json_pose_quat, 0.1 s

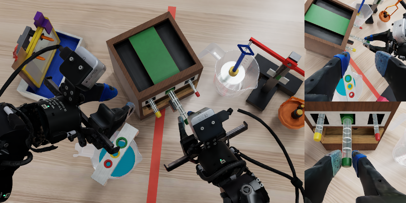R 317 -52 117, 71 50 -50, 58 -81 1, 13. L 293 57 264, 49 -62 -61, -61 -75 28, 35. Camera 132 -12 818, 28 4 -96, 13 -99 0
{"right": {"position": [0.317, -0.052, 0.117], "rotation": [0.150, -0.823, -0.267, -0.479], "gripper": 0.013}, "left": {"position": [0.293, 0.057, 0.264], "rotation": [0.261, 0.864, -0.243, 0.356], "gripper": 0.035}}

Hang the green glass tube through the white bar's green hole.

{"right": {"position": [0.297, -0.068, 0.119], "rotation": [0.151, -0.822, -0.266, -0.480], "gripper": 0.000}, "left": {"position": [0.290, 0.027, 0.275], "rotation": [0.308, 0.859, -0.224, 0.343]}}
